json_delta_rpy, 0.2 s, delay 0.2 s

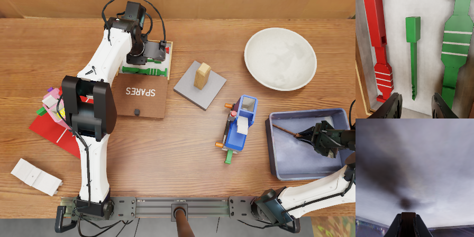R 236 -426 24, 23 46 -85, -90 44 -1, 11. L 529 149 79, 29 -5 -95, -95 6 -30, 24. Camera 55 23 816, 30 -1 -95, 0 -100 1

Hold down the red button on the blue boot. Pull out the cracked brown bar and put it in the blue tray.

{"right": {"grip": 0.00}, "left": {"position": {"x": -0.6, "y": 0.3, "z": 0.1}, "grip": 0.24}}
